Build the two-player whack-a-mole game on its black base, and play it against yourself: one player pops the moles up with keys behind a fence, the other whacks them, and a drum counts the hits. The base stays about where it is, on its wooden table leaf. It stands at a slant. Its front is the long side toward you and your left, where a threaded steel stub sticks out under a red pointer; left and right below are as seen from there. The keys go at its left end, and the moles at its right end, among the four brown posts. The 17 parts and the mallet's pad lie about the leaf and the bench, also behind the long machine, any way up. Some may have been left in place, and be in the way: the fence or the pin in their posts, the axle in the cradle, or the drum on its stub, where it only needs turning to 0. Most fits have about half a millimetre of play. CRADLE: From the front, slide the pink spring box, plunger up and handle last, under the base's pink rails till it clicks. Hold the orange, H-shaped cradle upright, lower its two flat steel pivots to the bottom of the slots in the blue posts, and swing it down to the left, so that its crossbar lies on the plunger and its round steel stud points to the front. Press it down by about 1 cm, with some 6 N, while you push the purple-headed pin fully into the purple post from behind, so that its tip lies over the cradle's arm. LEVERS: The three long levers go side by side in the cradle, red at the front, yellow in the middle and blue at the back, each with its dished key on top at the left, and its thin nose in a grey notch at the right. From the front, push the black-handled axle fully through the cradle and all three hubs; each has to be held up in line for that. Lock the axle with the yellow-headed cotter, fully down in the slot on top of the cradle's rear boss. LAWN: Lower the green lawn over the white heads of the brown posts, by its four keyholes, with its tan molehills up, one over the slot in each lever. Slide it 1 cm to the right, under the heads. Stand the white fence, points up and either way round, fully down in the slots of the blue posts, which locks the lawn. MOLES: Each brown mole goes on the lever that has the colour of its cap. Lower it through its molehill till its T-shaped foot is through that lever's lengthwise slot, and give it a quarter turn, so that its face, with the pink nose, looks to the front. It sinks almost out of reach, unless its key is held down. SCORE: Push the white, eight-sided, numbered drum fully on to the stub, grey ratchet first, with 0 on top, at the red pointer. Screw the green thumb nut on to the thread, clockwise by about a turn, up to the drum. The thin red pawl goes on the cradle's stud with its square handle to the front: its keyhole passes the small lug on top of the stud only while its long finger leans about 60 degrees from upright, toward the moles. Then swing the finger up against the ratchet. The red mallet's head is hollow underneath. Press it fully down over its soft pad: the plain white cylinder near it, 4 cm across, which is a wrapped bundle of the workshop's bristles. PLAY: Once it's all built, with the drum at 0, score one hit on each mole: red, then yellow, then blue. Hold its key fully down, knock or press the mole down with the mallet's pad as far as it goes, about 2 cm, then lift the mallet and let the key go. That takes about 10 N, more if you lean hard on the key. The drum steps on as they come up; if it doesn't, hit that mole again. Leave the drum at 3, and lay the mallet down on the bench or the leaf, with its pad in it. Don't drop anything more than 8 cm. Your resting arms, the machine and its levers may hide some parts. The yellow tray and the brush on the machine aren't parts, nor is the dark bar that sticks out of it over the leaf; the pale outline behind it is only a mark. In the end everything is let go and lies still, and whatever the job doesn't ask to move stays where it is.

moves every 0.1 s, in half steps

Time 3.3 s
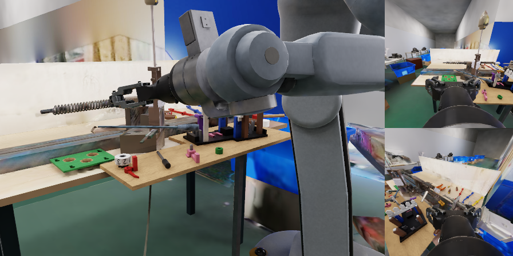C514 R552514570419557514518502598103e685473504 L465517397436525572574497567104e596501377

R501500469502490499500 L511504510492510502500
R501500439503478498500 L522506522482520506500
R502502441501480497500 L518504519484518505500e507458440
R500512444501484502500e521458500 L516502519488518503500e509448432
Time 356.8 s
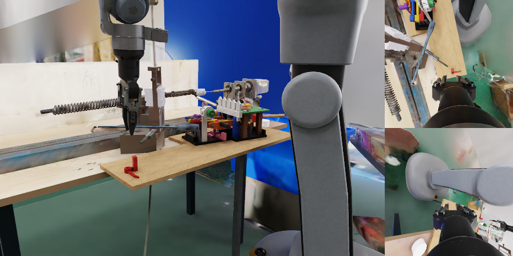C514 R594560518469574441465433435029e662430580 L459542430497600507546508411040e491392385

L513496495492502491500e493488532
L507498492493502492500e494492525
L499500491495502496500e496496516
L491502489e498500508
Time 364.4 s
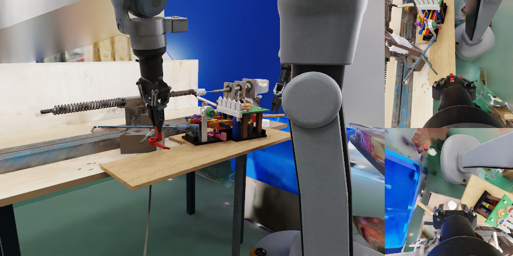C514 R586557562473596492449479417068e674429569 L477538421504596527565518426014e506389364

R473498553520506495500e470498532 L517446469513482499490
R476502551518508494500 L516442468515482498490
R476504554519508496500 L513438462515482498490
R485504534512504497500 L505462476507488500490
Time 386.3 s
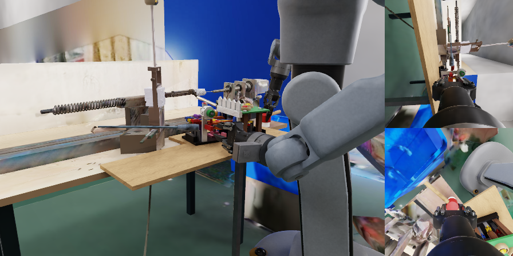C514 R576564563475597504501504400048e650429588 L513553471451503587503400505027e607491371

R499502498
hold
hold
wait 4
R500504500499500498490
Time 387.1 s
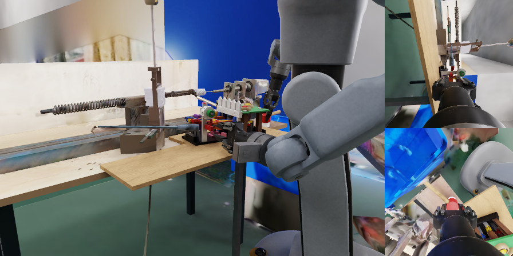C514 R576565563475597504501504400048e649429588 L513553471451503587503400505027e607491371

R500508500
R500508500498500497490
R500510500
R500510500
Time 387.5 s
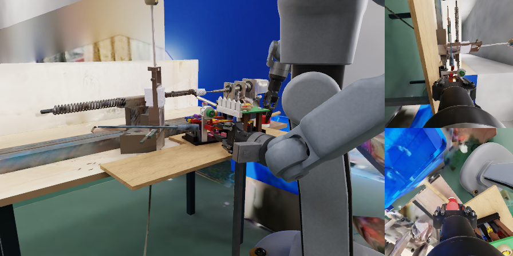C514 R576566562477597503500503400048e646429589 L513553471451503587503400505027e607491371

R501510502499500498490
R503506501
R503504501
R503504501
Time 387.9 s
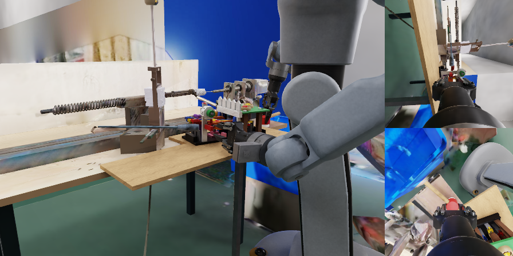C514 R575567562477597503500503400048e645429590 L513553471451503587503400505027e607491371

R503504501
R503504501
R503504501
R503504501
R503504501
R503502501
R503502501
R503502501
R503502501
R503504501
R503480501 L501490486489508504500
R500456500 L499482470476518510500
R490444494495484503490 L496468461471522510500
R478444490491468508490 L497462463472522507500
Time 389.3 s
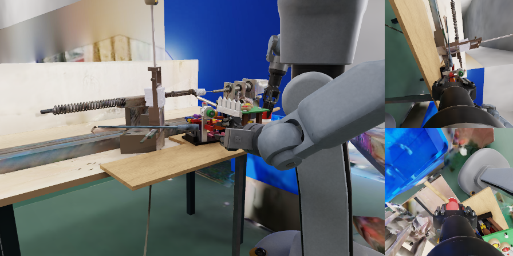C514 R575559561477597498510500400048e654429585 L513551464461517591509403522027e603483361

R480448493491466508490 L498456457473522504473
R479450492491468508490 L495450452473522502473
R477450484491466508490 L492444451472520496483e439410408
R475448480492466510490 L491438449472518491500e427396406
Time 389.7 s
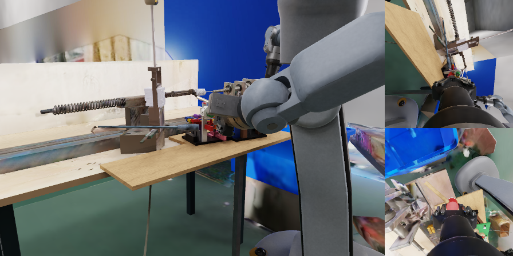C514 R570550558475596484535494407048e661429581 L511542453475537590510409540000e595468346

R470446469492466510490 L494438457470520492500
R466444462492466510490 L495440464470520492500
R459442450492464510490 L487442473471520494500e425416451
R453440444492462510490 L482448481470520497500e396402449
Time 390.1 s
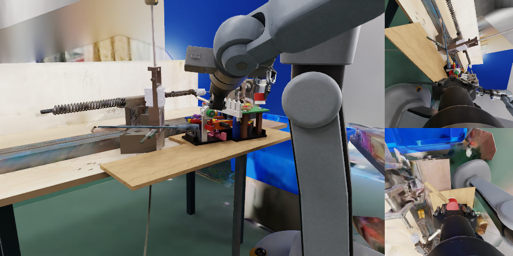C514 R563540549475593471558490419048e658429583 L507531445489557582511419558000e582452334

R455450443493466508490 L484464493472518500500
R458460448497472506490 L489474502477516504500
R465464448498474504490 L490480506480516505500e423450487
R466468446498472501490 L487488514479516508500e409450491
